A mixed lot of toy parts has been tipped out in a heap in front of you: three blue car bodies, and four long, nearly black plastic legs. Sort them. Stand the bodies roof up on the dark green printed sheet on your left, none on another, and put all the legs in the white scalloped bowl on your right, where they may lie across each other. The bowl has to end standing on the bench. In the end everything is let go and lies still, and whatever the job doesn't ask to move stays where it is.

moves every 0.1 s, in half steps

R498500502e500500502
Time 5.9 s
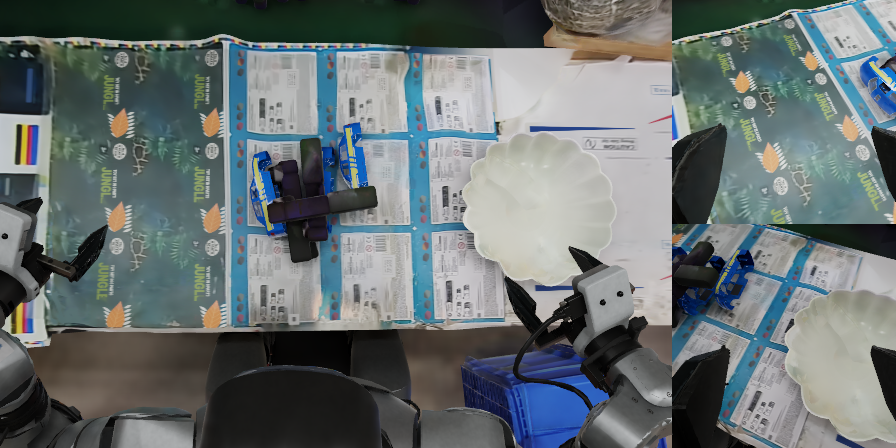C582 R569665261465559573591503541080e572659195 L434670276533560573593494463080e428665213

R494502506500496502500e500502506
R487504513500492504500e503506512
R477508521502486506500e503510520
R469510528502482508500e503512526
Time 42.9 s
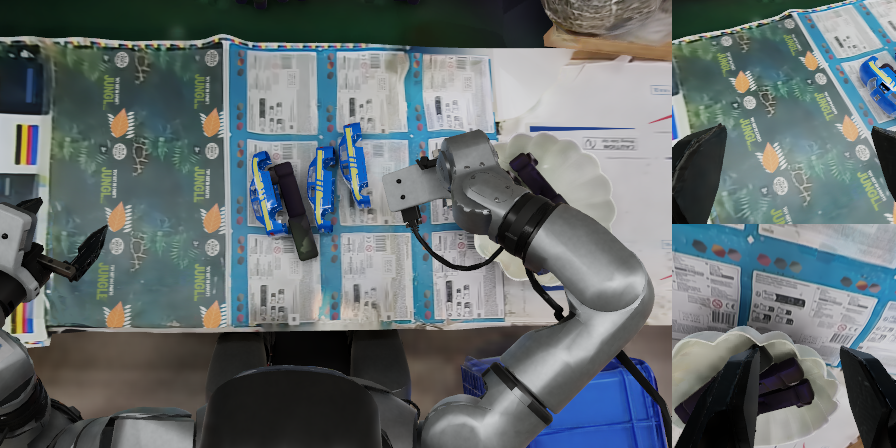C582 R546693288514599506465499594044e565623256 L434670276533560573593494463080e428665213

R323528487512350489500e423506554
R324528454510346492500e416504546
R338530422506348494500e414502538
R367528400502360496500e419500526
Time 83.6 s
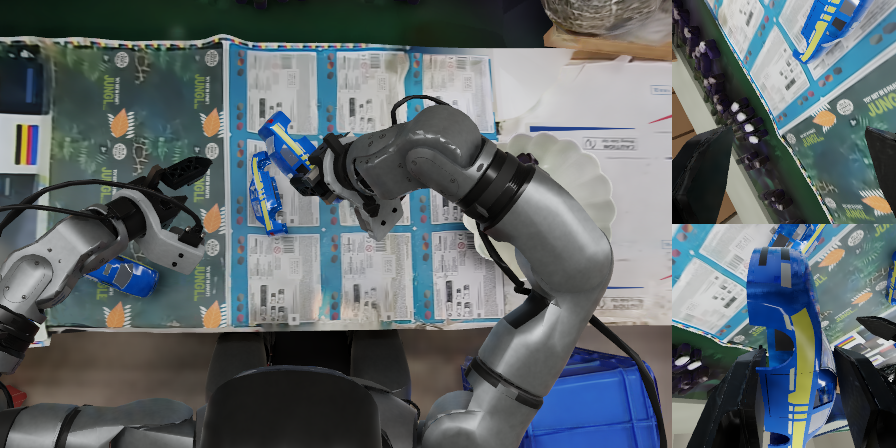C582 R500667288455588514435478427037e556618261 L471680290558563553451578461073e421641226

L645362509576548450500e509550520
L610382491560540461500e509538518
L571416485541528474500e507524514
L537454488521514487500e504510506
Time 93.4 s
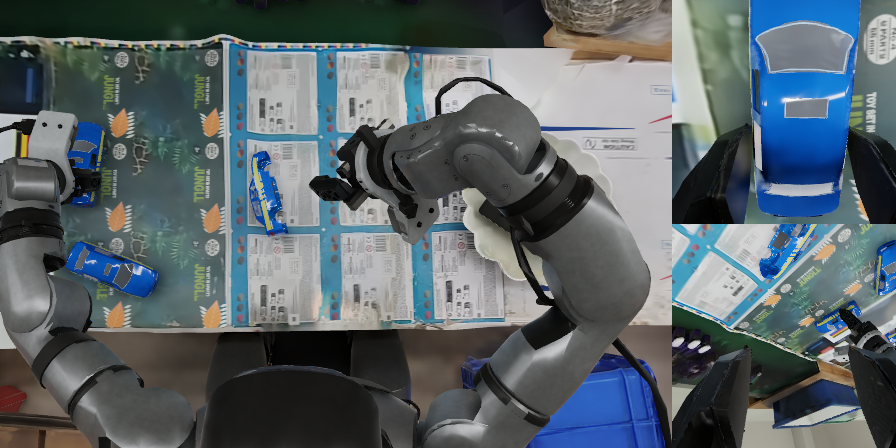C582 R507653286455588514435478427054e559610256 L418715296501597524599502489059e434651250

L498504496498500500518
L500504498
L500502498
L502502498
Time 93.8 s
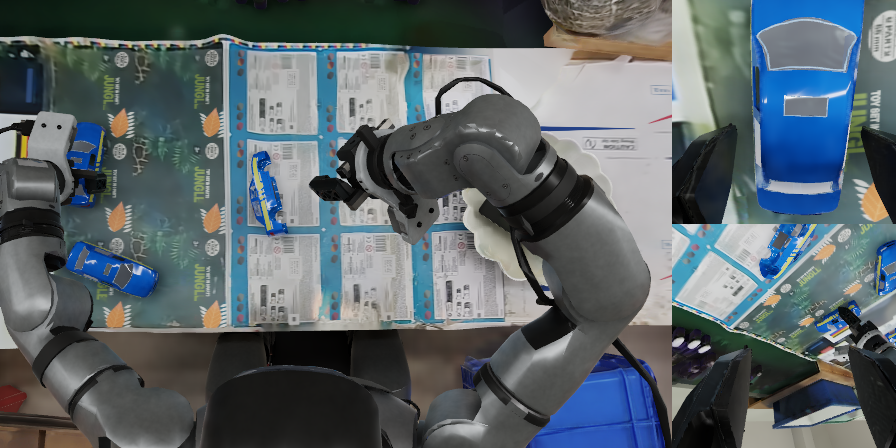C582 R507653286455588514435478427054e559610256 L418716295501597523599502489068e434651250

hold
L502466492
L499434484
L503420488
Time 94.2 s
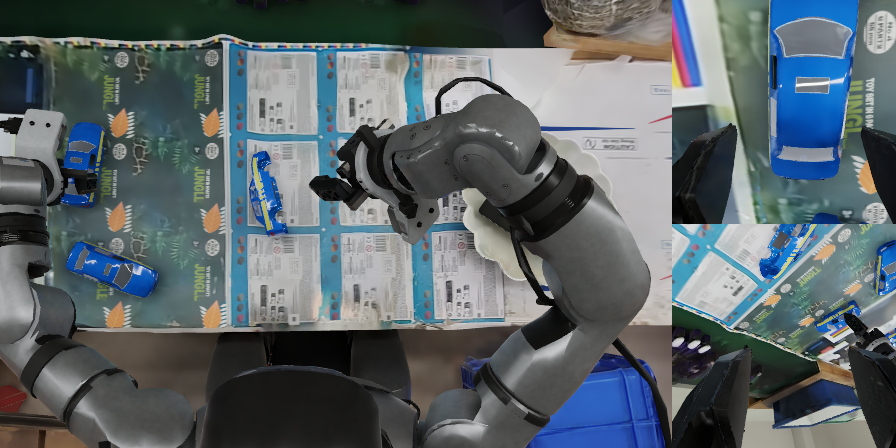C582 R507653286455588514435478427054e559610256 L416708294500597523599503489068e431648247

L514428495
L512432499500500496505
L506432500500500498505
L504460496
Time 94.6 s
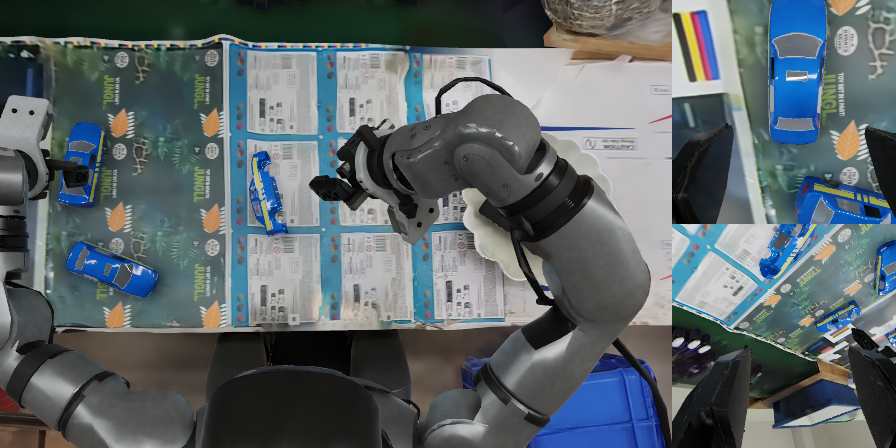C582 R507653286455588514435478427054e559610256 L418696294501597524599502489073e429642246

L502484496
L500498496
hold
L498496500
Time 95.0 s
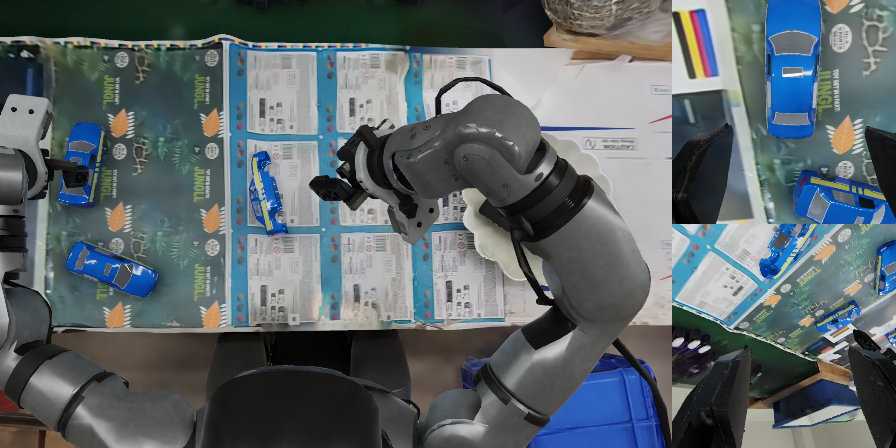C582 R507653286455588514435478427054e559610256 L418695294501597523599502488073e429641246

L498498500
L498498500
hold
hold
hold
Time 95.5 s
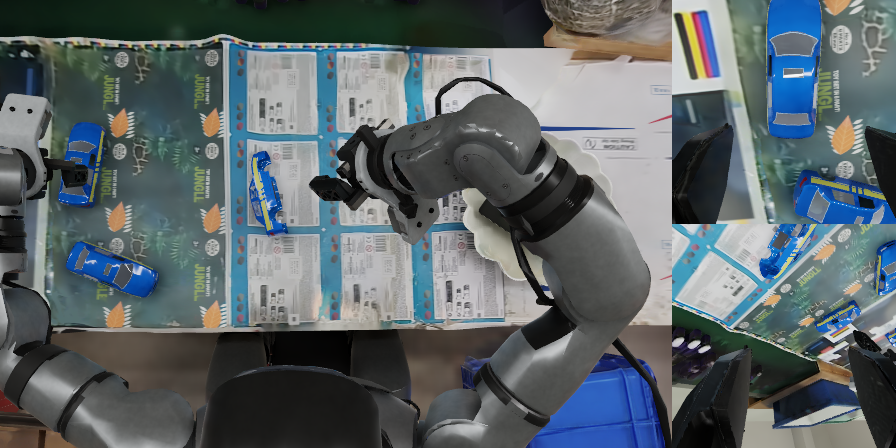C582 R507653286455588514435478427054e559611256 L418694294501597523599502489073e428641246

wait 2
R496504502e500502502
R490516510504502500500e494508508
R481532523506506498500e489518515
R472548533510510496500e481526523
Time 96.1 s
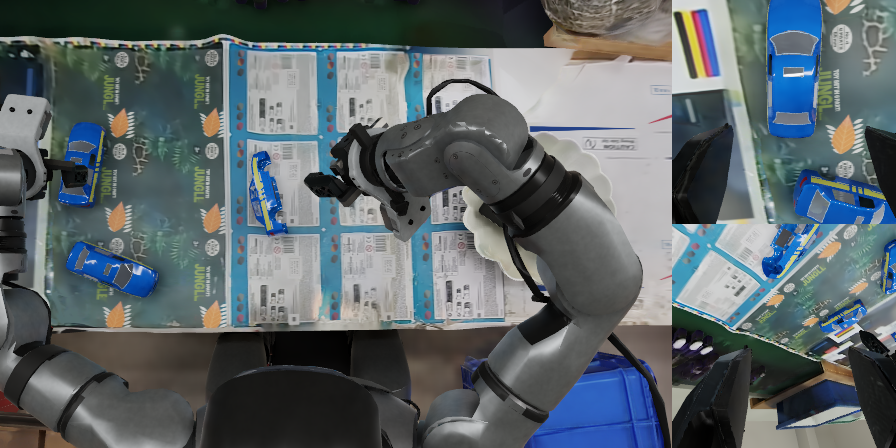C582 R505657289456588516433479428054e558613258 L418695294501597523599501489073e428641246

R464562538512514495500e475534527
R460574540512518495500e471542529
R456584536510522494500e465552530
R455588530510526494500e463558528
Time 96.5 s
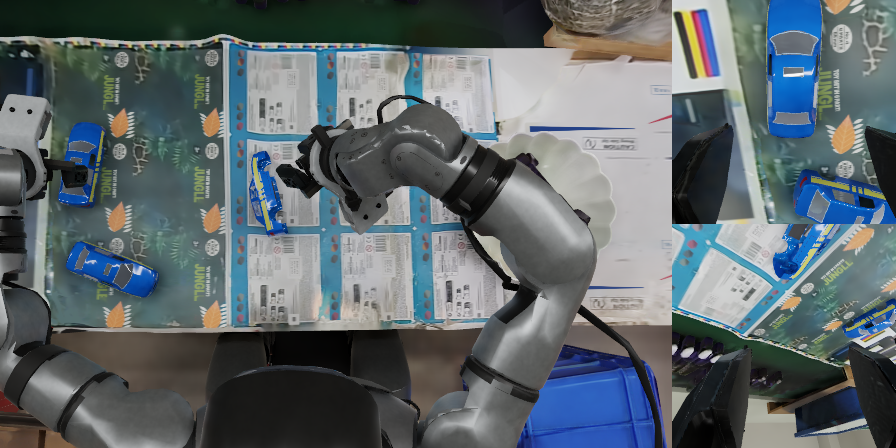C582 R498671294461589524426485435054e552621263 L418695294501597523599501489073e428641246

R459590522510530494500e463564522
R460590510508532494500e463568516
R462588494506534492500e460570510
R469582481504534492500e462568504
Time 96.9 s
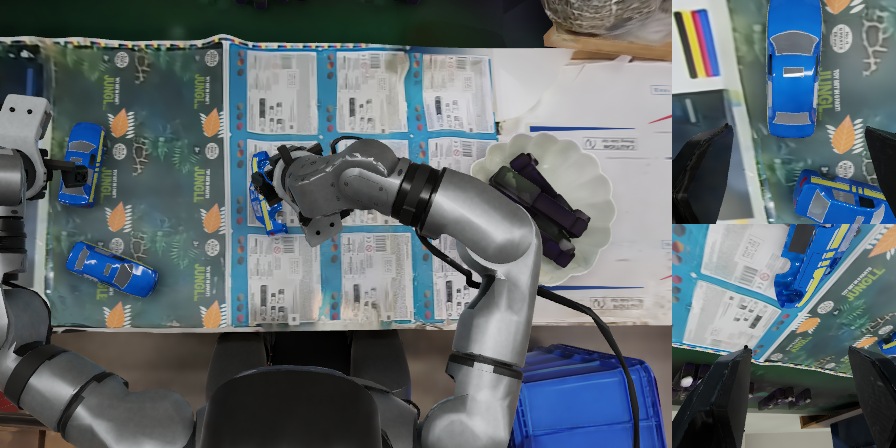C582 R491689294471590532413489451054e545634266 L418695294501597523599501489073e428641246

R477574471500534490500e466564498
R482564463498532490500e468558494
R486552461496530490500e470550491
R490542462496524492500e475540489
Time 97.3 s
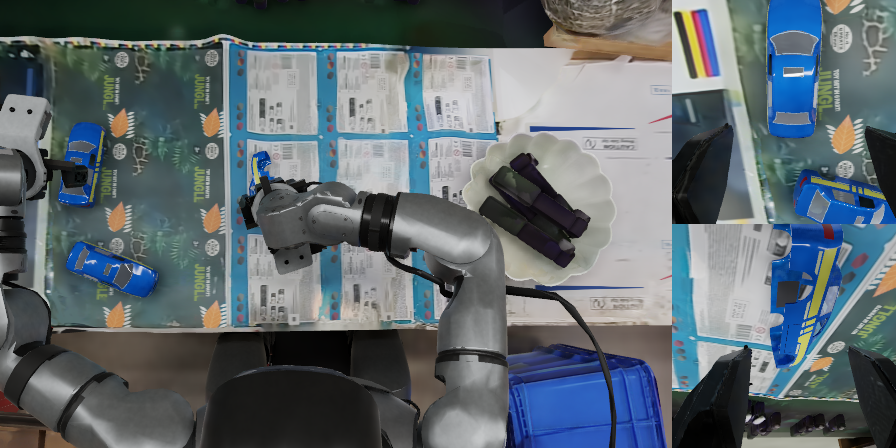C582 R488701287483593533405493470054e540645265 L418695294501597523599501489073e428641246

R492530466496518494500e482530491
R495516476498510496500e490518494
R495506486e494508496
R496500490
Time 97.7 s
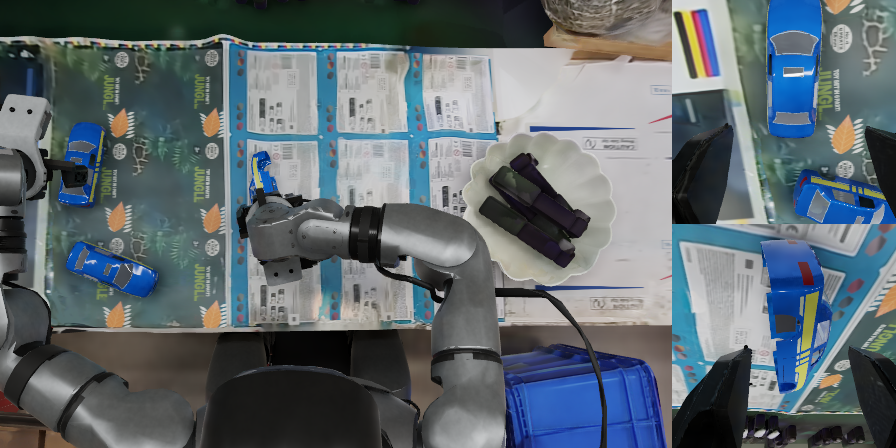C582 R488704284488594533403495478054e538648264 L418695294501597523599501489073e428641246

R496500492
R494500492
R496500492
R496500492
R496500494
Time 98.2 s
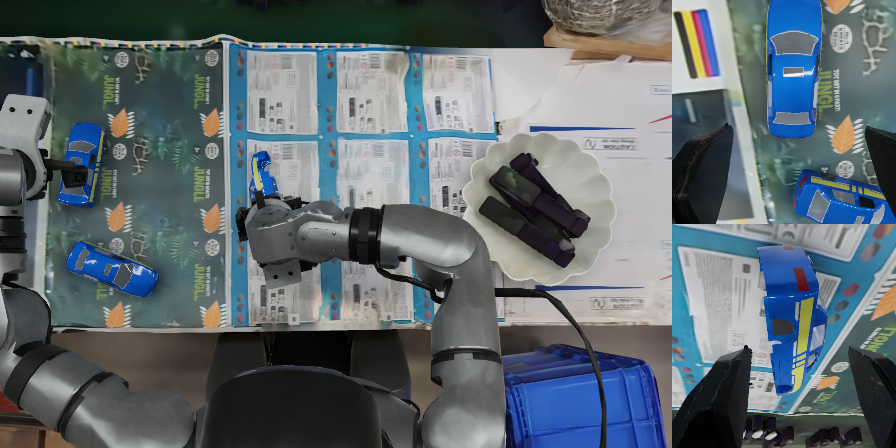C582 R487704283487594532403495476054e538648264 L418695294501597523599501489073e428641246

hold
hold
hold
R496506502
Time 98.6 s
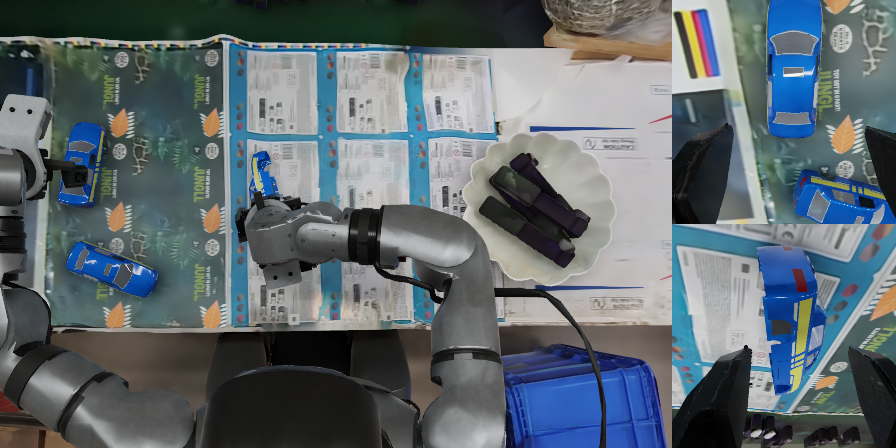C582 R487704283487594533403495476054e537649263 L418695294501597523599501489073e428641246

R494512504500502500500
R496522510
R499528514
R501530516
